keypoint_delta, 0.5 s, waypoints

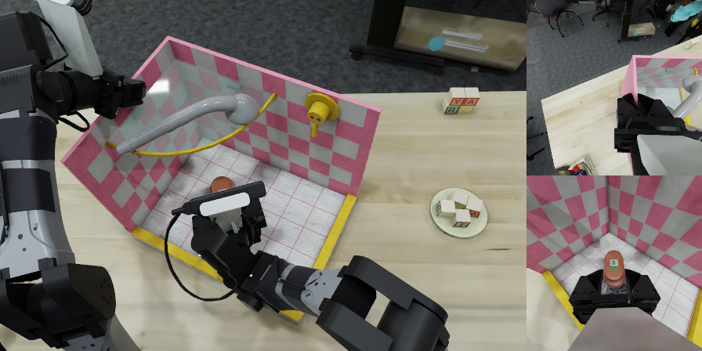R -138 780 377, -22 42 88, 97 -4 26, 57. L -264 532 495, 36 65 67, 88 0 -47, 8. Camera 843, -7 87 49, 100 7 0

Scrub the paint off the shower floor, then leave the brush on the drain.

R519491448518492510495498497 L501499498493498506507498498
